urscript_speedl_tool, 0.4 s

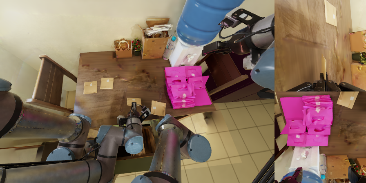R 333 326 331, -2 87 49, -100 2 -8, 88. L -2 677 206, -2 63 78, 5 -78 63, 1. Camera 769, 3 91 41, 100 -3 0

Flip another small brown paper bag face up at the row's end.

speedl(in_tool([0.000, 0.000, 0.000, 0.00, 0.00, 0.00]), a=5) # right
rq_move(0) # right
speedl(in_tool([0.103, 0.154, 0.192, 0.15, 0.07, -0.17]), a=5) # left
rq_move(255) # left
